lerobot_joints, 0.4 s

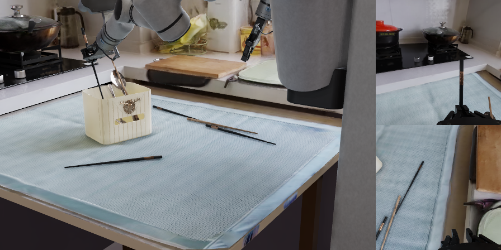R joints 36 37 -147 -113 -108 -38 222, 339 -326 172, 37 8 -93, 21 -98 -1, 19. L joints -38 -95 114 73 141 26 -198, 589 113 217, 78 -39 -48, -42 -91 6, 6. Camera -435 1183 511, 52 -79 -32, -84 -55 -1
{"right_j1.pos": 35.7, "right_j2.pos": 37.1, "right_j3.pos": -146.7, "right_j4.pos": -113.4, "right_j5.pos": -108.1, "right_j6.pos": -38.0, "right_j7.pos": 221.9, "right_grip.pos": 31, "left_j1.pos": -37.9, "left_j2.pos": -95.1, "left_j3.pos": 113.8, "left_j4.pos": 73.3, "left_j5.pos": 140.7, "left_j6.pos": 26.1, "left_j7.pos": -197.6, "left_grip.pos": 9}

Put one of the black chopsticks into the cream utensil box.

{"right_j1.pos": 35.7, "right_j2.pos": 37.1, "right_j3.pos": -146.7, "right_j4.pos": -113.4, "right_j5.pos": -108.1, "right_j6.pos": -38.0, "right_j7.pos": 221.9, "right_grip.pos": 31, "left_j1.pos": -30.2, "left_j2.pos": -99.4, "left_j3.pos": 116.5, "left_j4.pos": 70.6, "left_j5.pos": 145.3, "left_j6.pos": 14.2, "left_j7.pos": -196.2, "left_grip.pos": 0}
